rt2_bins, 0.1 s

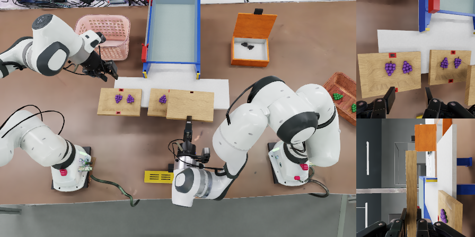R 107 -45 233, 99 -11 -4, -4 0 -100, 17. L 264 278 336, -2 -34 -94, -5 -94 34, 51. Camera -304 -4 1267, 38 1 -93, -2 -100 -1

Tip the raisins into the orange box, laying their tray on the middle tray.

0 128 139 124 127 128 128 255 128 128 128 128 128 128 107
